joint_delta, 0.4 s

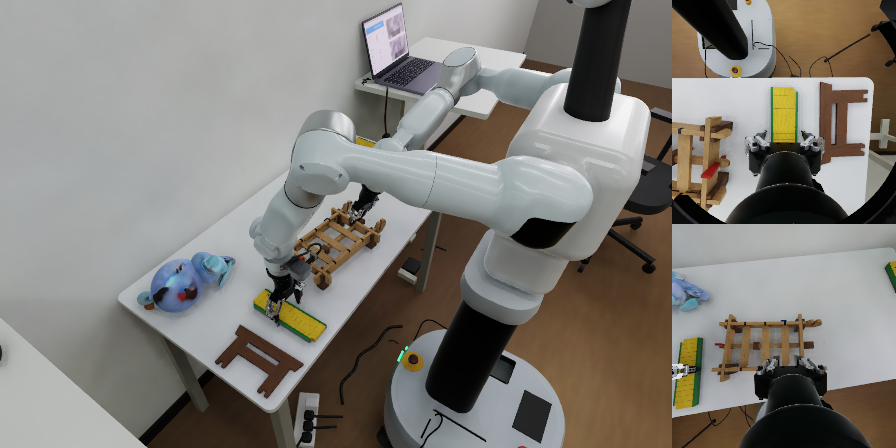R joints 21 69 -77 101 149 7 74, 469 -18 120, 32 -5 -95, -15 -99 0, 36. L joints -41 -63 133 -78 27 -31 9, 481 311 21, 0 0 -100, 2 100 0, 82. Camera -2 800 962, 41 -62 -67, -84 -55 0

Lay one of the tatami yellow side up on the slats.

R500500500501501500501501 L500499500503499499499460
